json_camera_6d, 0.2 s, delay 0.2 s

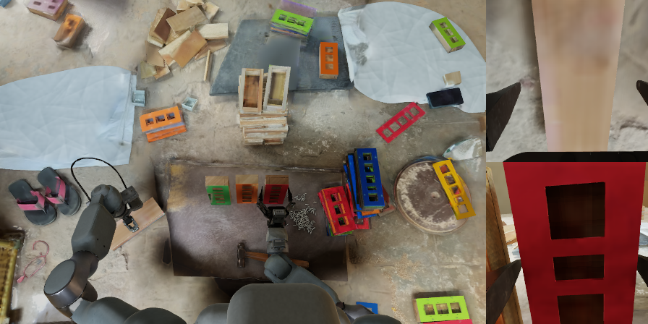R 120 91 1407, 0 -93 35, 100 0 0, 96. L -448 231 1514, 0 36 93, 61 74 -29, 101. Camera 1513, -1 -37 -93
{"right": {"position": [0.120, 0.091, 1.407], "rotation": [0.004, -0.355, -0.935, 1.000, 0.000, 0.004], "gripper": 0.096}, "left": {"position": [-0.448, 0.231, 1.514], "rotation": [0.794, -0.567, 0.219, 0.608, 0.739, -0.289], "gripper": 0.101}}

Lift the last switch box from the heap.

{"right": {"position": [0.121, 0.127, 1.392], "rotation": [0.004, -0.357, -0.934, 1.000, -0.001, 0.004], "gripper": 0.097}, "left": {"position": [-0.453, 0.250, 1.544], "rotation": [0.789, -0.570, 0.229, 0.614, 0.734, -0.290], "gripper": 0.101}}
